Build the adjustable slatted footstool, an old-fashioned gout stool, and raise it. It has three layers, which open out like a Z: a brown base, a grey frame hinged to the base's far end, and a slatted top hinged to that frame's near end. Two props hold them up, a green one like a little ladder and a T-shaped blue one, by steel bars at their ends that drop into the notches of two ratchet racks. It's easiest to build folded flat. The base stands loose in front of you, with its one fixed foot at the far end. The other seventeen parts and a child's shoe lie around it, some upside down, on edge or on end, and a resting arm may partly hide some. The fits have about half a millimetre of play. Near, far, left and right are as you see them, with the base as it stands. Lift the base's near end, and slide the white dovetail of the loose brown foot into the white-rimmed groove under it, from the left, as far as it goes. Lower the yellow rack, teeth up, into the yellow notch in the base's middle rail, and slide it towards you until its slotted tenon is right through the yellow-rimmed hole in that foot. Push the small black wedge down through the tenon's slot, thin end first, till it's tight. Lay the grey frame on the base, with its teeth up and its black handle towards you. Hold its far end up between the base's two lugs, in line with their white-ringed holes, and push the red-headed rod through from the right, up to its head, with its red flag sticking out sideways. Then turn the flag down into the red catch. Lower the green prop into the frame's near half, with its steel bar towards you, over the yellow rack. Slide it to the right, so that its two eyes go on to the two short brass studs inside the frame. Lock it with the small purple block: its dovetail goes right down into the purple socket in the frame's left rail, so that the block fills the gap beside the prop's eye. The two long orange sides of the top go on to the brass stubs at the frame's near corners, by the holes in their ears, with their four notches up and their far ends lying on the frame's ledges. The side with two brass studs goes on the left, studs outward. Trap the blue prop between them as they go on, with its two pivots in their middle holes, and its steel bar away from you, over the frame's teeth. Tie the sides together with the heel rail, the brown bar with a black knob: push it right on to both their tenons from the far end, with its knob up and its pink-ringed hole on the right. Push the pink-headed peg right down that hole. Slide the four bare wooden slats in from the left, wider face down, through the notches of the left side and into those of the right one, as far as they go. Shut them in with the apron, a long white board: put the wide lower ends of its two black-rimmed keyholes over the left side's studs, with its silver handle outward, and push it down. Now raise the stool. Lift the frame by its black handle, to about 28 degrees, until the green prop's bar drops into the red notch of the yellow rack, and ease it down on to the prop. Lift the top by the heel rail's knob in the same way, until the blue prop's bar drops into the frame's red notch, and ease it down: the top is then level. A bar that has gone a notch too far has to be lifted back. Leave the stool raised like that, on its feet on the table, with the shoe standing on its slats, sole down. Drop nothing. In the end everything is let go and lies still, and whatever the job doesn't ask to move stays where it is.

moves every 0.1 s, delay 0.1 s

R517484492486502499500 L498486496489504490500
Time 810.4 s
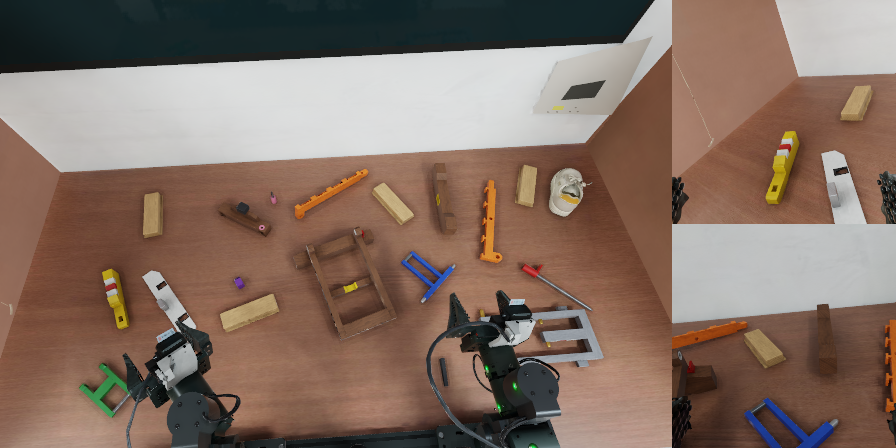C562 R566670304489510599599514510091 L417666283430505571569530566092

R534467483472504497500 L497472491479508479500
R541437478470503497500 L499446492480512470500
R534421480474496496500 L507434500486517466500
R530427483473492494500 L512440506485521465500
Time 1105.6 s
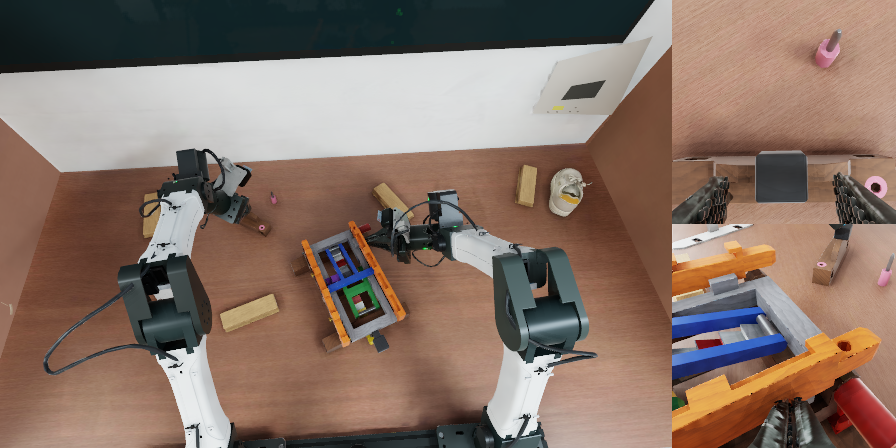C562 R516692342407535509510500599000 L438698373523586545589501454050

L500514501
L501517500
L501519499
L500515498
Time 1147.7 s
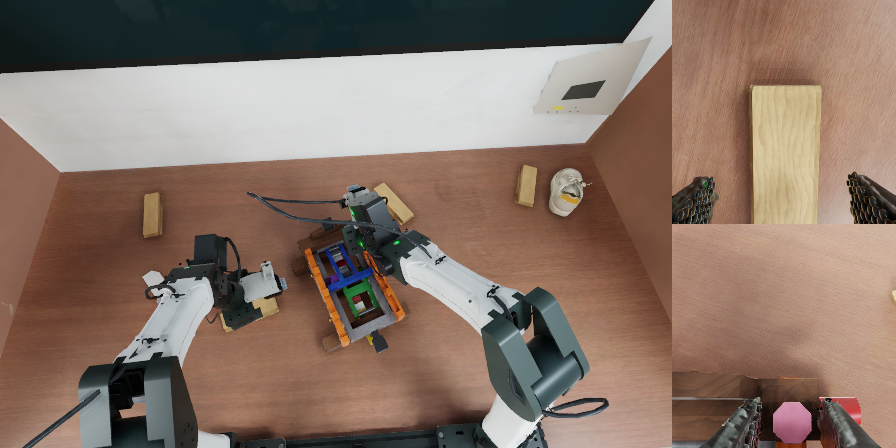C562 R508686351474572564592499539026 L453703309523596515539505408063

R499493501
R499493501
R499493501
R499493501
R499493501
R499493501
R499493501
R500493501
R500493501
R499493501
R499493501
R499494501
R499494501
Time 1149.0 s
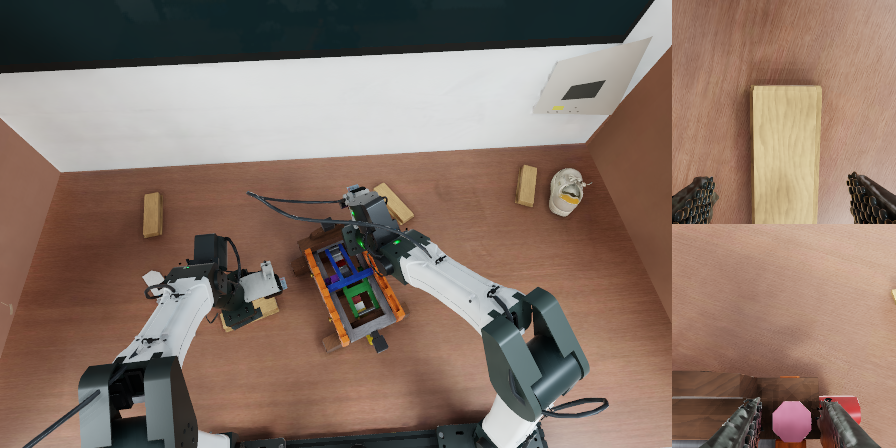C562 R509685351474572564592499539026 L453703309523596515539505408063

R499494501
R499494501
R500495501
R500496501
R500498501
hold
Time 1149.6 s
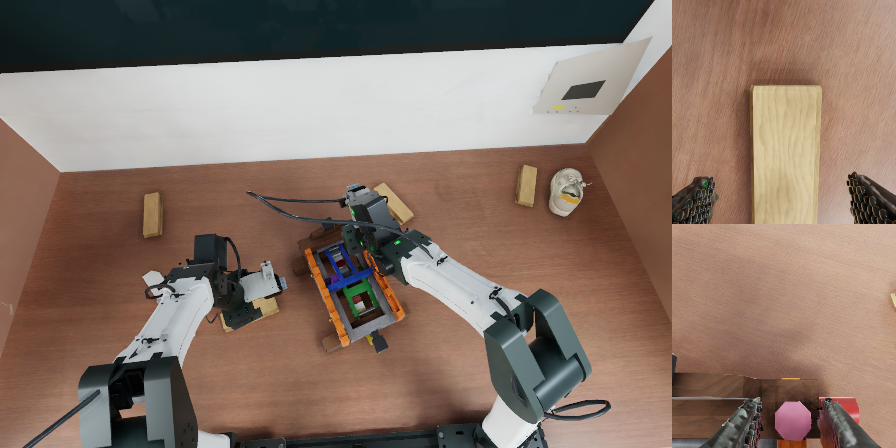C562 R508684351474572565592499539026 L453703309523596515539505408063

hold
L501507501
L502515501498500500500
L502515501
L503519498496501499500
L504518499497501500500
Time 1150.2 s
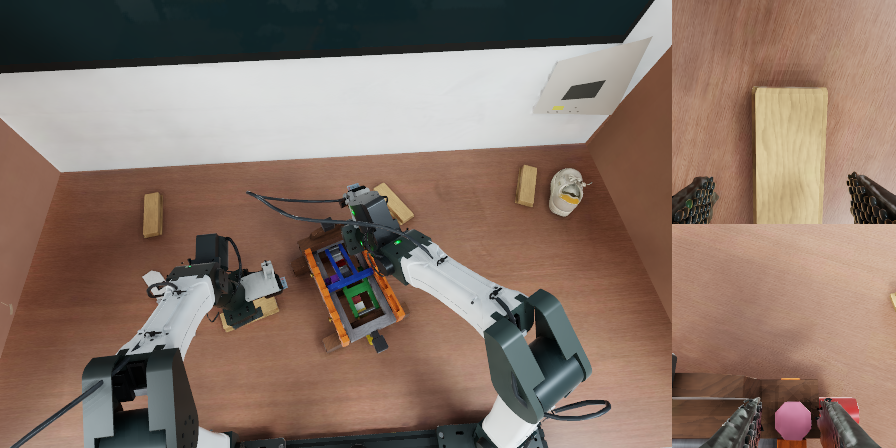C562 R508684351474572565592499539026 L453705310523596515540505408063

L504519498497501500500
L504515497497501500500
L503514496497501500500
L504514496
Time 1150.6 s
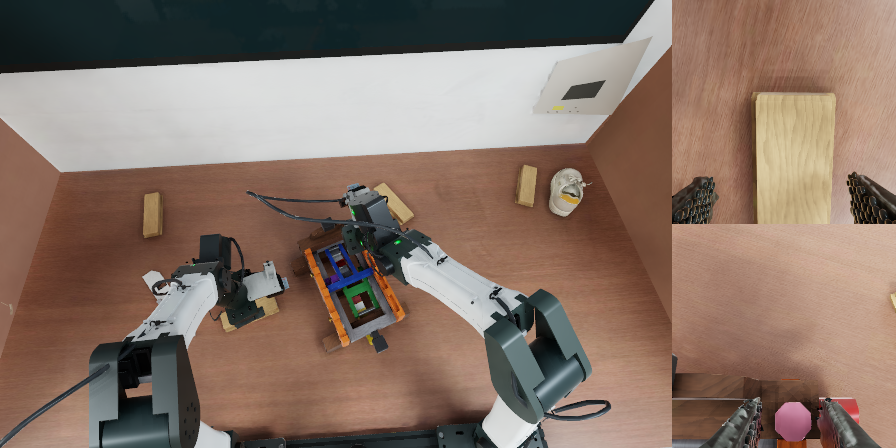C562 R508684351474572565592499539026 L453708311523596513539503408063

L504516496497501500500
L504517495497501500500
L504518494496501500500
L503514493496501500500
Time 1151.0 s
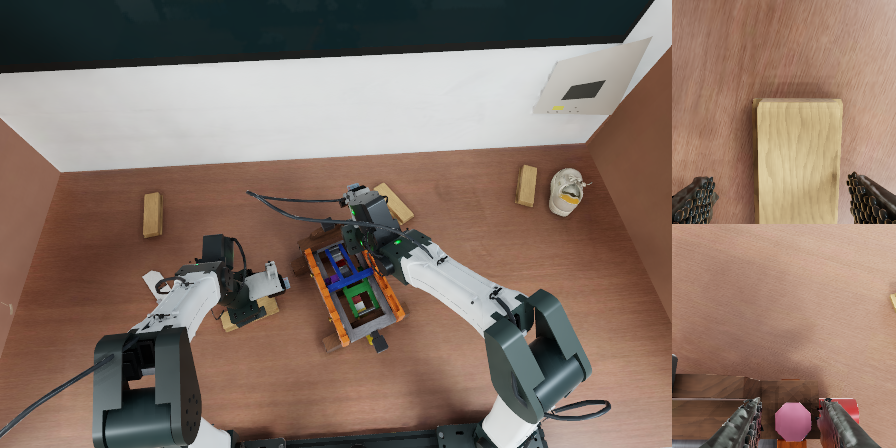C562 R508684351474572565592499539026 L453711312523596513539503408063

L503512493497501500500
L503509494
L502508494
L503509493
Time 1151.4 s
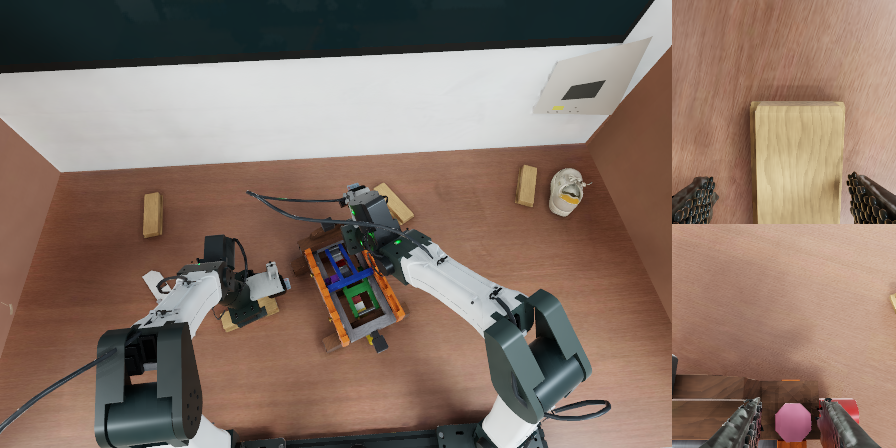C562 R508684351474572565592499539026 L454711312523596512539503408063

L503509493
L502508493
L501506494
L500503497
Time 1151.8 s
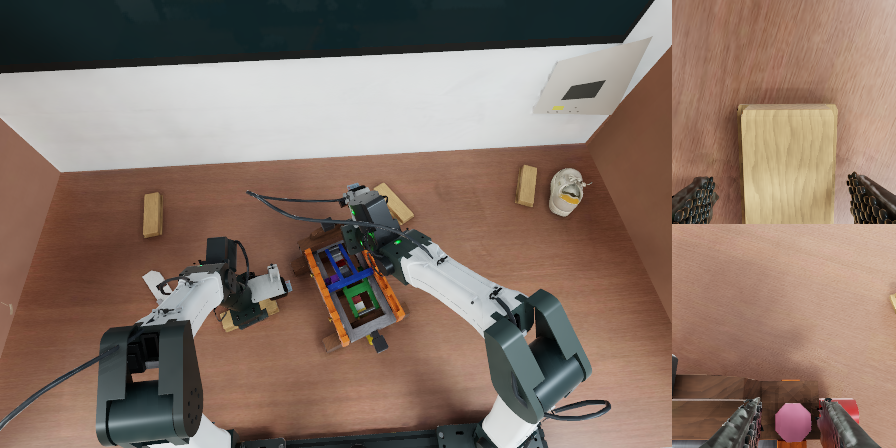C562 R508684351474572565592499539026 L454713310523597511538501407063

hold
hold
hold
hold
L500500500500500500460
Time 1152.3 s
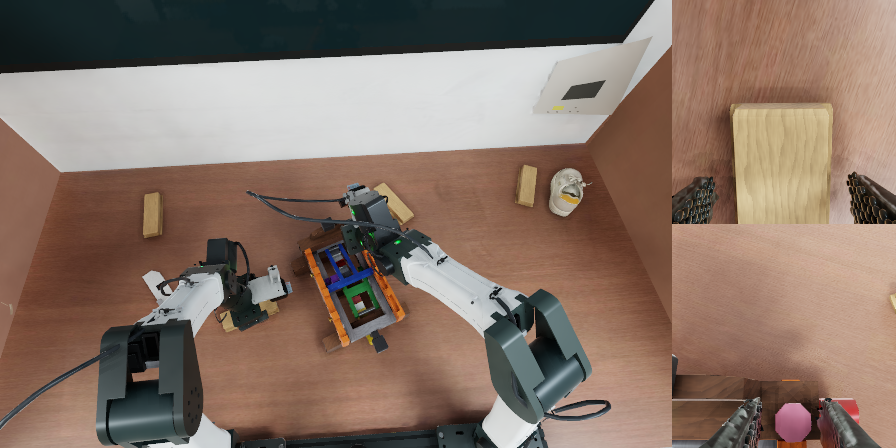C562 R508684351474571565592499539026 L454714310523597510538501407063

L500500500500500500460
L500500500500500500460
L500500500500500500463
L500500500500500500463
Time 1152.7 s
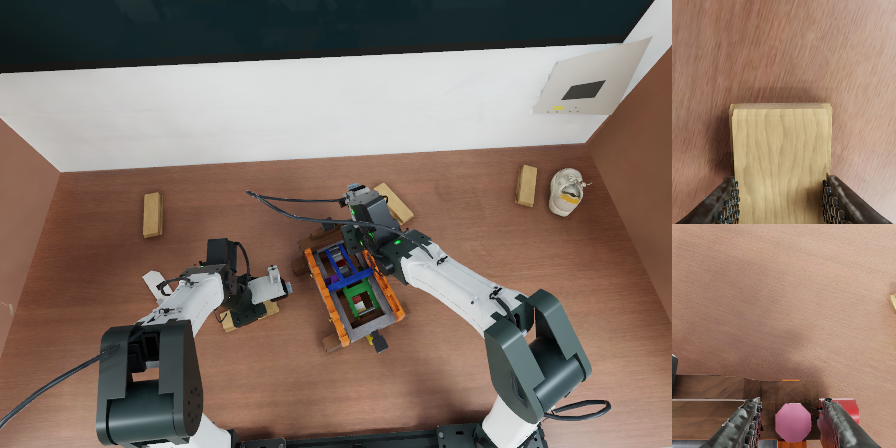C562 R508684351474571565592499539026 L454714310523597510538501407038

L500500500500500500463
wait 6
R502490495501500500500 L500484500
R504479491502500501500 L500469500
R506474482504499502500 L509451510501499501490
R507475474505497503500 L518435528506499502490
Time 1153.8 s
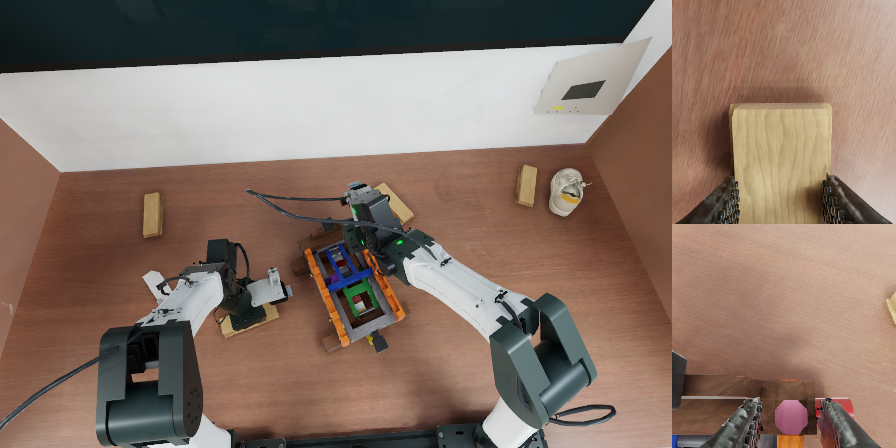C562 R509677350472568567592500538026 L455710305524597501537492408038

R508495455508492504500 L527426541509497502490
R507514440511487506500 L529426541508495502490
R507527428511483505500 L528444535507494502490
R505530426511481505500 L527463532506494502490
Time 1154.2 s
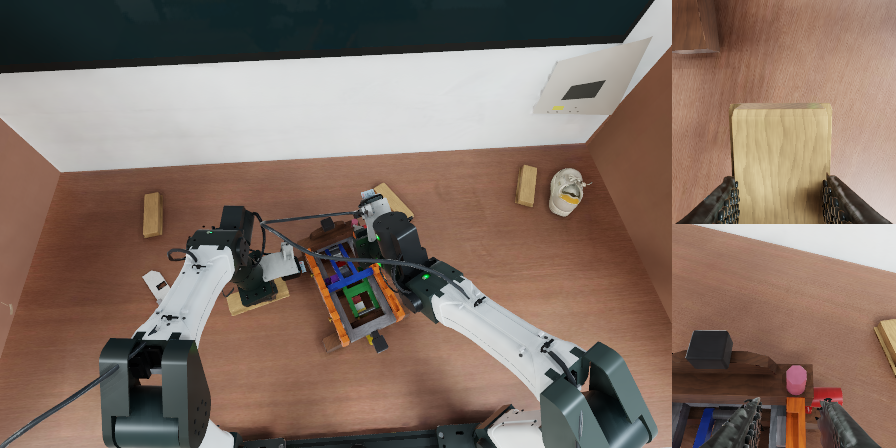C562 R513671336460550577589502545026 L465689317522597507537499407038

R504529426511480505500 L525484522502494501490
R503529426511480505500 L524495517501495499490
R501528447505485501500 L515495512501496499490
R498526469499490497500 L507491510502496499490
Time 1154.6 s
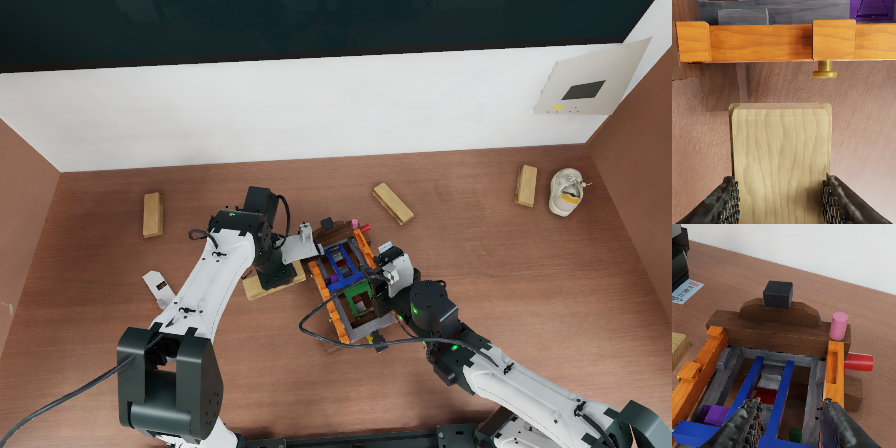C562 R515674316444530577581501558026 L473689321521598507539498408038

R497521485497493496500 L502489510503497499490
R497517488497495497500 L500489509504498500490
R498519488496495497500 L500490508503499500490
R499519489496496496500 L500490508503499500490
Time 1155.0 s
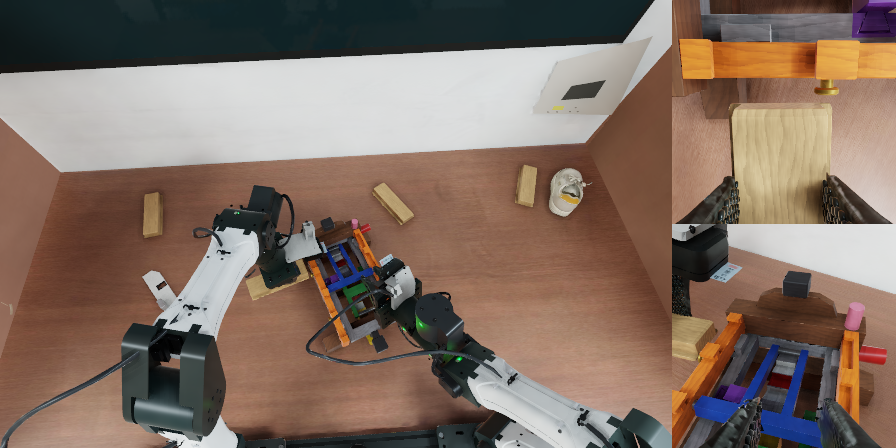C562 R515675315442531576580501560026 L474688322521597508540499408038

R499515491497496497500 L500492506
R499509494498497498500 L500496502
R499507496 L499498500
R500504499 L500498500
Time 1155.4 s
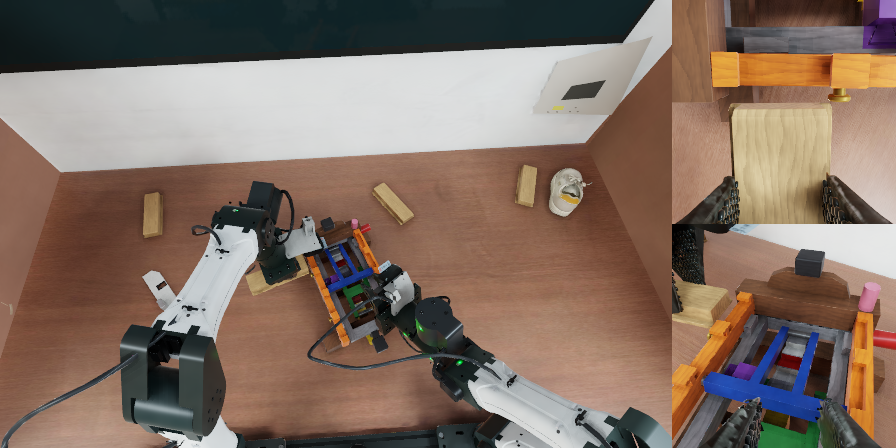C562 R515678313440533573578500563026 L474686324521597510541500409038

R500503500
R501503500
R501503500
R501502500
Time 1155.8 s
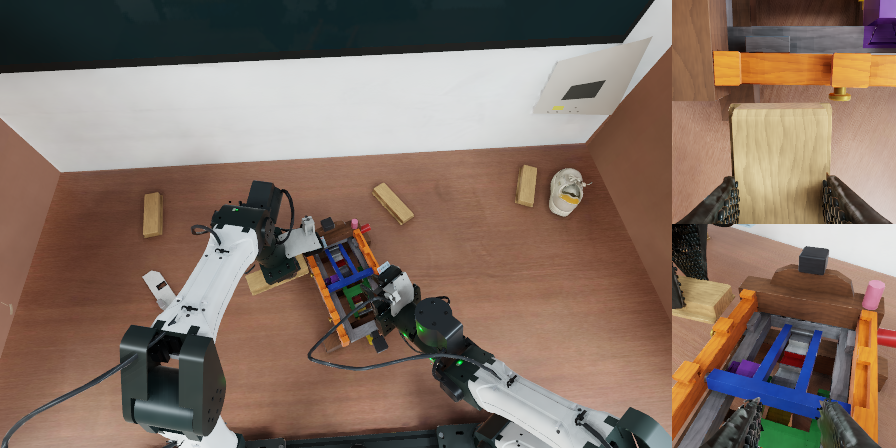C562 R514678312440534573577500563026 L474686324521597510541500409038

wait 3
L503499500501500498490
L506498501
L506498500
L505498501
L503498501
L503498502
